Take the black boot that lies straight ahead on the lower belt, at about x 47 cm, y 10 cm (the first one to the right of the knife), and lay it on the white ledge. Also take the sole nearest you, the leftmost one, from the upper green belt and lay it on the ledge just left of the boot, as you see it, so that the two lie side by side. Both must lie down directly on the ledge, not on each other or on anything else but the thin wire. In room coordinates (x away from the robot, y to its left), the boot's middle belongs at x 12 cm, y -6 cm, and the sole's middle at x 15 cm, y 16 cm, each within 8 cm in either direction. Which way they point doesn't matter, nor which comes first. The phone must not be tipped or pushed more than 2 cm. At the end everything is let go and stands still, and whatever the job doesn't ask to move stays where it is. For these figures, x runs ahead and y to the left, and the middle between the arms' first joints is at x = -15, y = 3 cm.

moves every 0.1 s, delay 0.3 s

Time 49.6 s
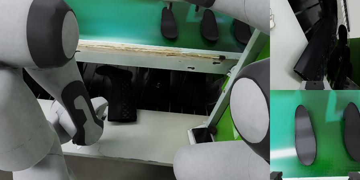C550 R544594413504595530599500486078e556544278 L473688367556556562541417538000e453546312

hold
L499500504498501501537
L498501509497503502537
L498500520494506504540
L497502525492507506540
L499503531491508507534
L501505532491507506517
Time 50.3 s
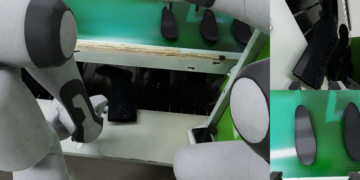C550 R544594413504595530599500486078e556544278 L472688370557559558544419539038e454546312

L503508533493506505500
L505508534495504505500
L505507524497502503500
L505507525498502503500
L505508528498503503500
